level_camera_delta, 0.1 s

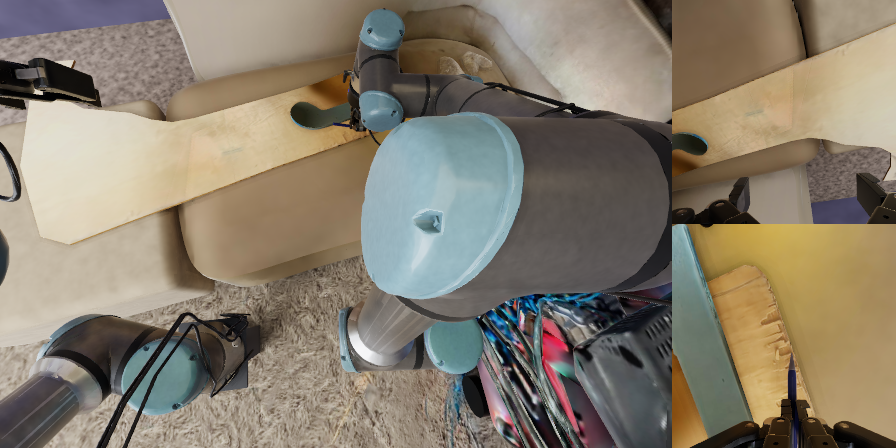R 90 671 501, -5 99 10, 7 10 -99, 7. L -348 329 266, -6 88 46, -99 -2 -10, 88. Camera 743, 6 96 29, 100 -6 0

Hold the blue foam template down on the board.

R503501622498539524493
